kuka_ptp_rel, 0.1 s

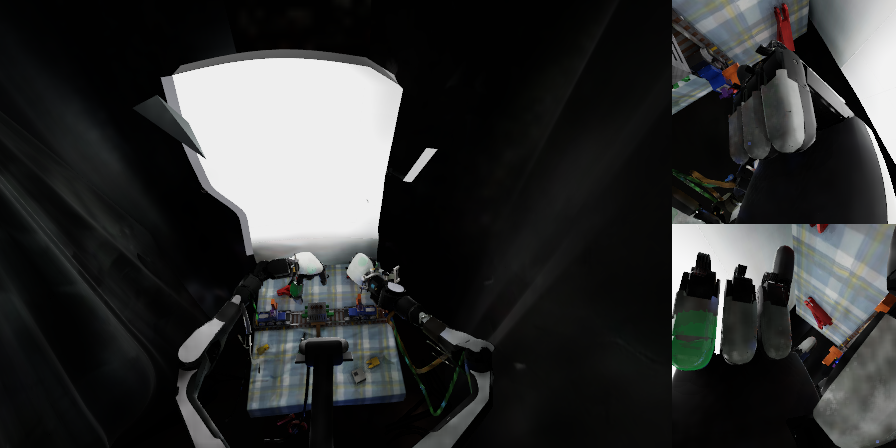R joints -16 -71 80 -60 -3 -39, 589 -149 111, 5 14 -99, -79 -61 -13, 74, tips 50 128 67, 59 29 75, 27 85 -6, 44 78 -15, 57 75 -29. L joints 5 -87 105 -53 40 118, 539 56 129, -51 -38 -77, 68 -73 -9, 90, tips 32 -132 74, 37 -16 84, 19 -77 4, 34 -75 -9, 48 -74 -22. Camera -47 -45 1183, 64 0 -77, -3 -100 -3

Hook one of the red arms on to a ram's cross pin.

R: PTP_REL {A1 0.58, A2 -1.56, A3 2.13, A4 1.14, A5 -2.28, A6 1.37}
R: GRIP(88.8)
R: SET_thumb({thumb_x -0.4, thumb_y 1.6, thumb_z -0.1})
R: SET_index({index_x -0.3, index_y -1.7, index_z 0.2})
L: GRIP(95.0)
